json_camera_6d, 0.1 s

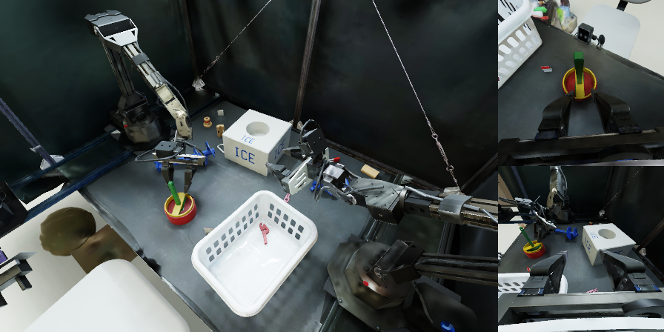R 77 -20 644, -67 -35 66, 72 -54 44, 61. L -213 71 726, -9 99 6, -99 -9 7, 34. Camera 654, 0 -68 -73
{"right": {"position": [0.077, -0.020, 0.644], "rotation": [-0.204, -0.766, -0.610, 0.716, -0.541, 0.440], "gripper": 0.061}, "left": {"position": [-0.213, 0.071, 0.726], "rotation": [-0.079, 0.054, -0.995, -0.993, -0.090, 0.074], "gripper": 0.034}}

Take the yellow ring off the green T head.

{"right": {"position": [0.077, -0.020, 0.644], "rotation": [-0.203, -0.766, -0.610, 0.717, -0.541, 0.440], "gripper": 0.061}, "left": {"position": [-0.210, 0.081, 0.726], "rotation": [-0.080, 0.051, -0.995, -0.993, -0.090, 0.076], "gripper": 0.034}}
